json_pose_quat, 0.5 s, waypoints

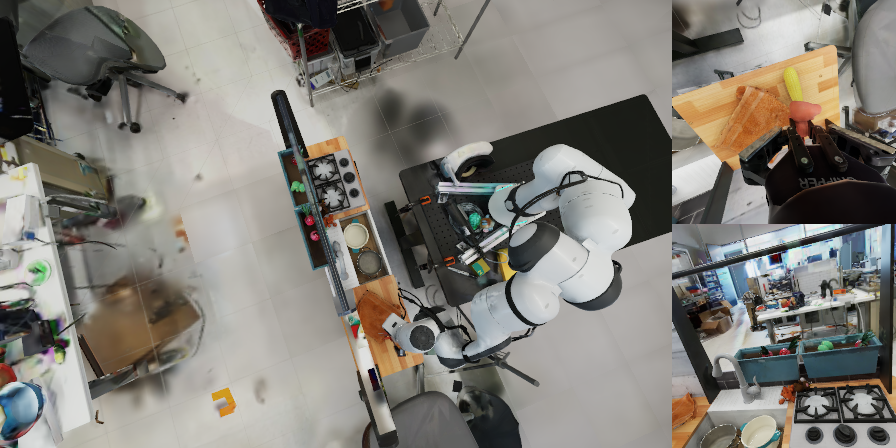R 568 378 219, 10 22 -97, 22 95 23, 24. Camera 721 45 1360, -4 -15 -99, -96 27 0
{"arm": {"position": [0.568, 0.378, 0.219], "rotation": [0.035, 0.118, 0.986, 0.113], "gripper": 0.024}}

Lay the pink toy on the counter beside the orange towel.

{"arm": {"position": [0.592, 0.452, 0.187], "rotation": [0.034, 0.126, 0.986, 0.107], "gripper": 0.000}}
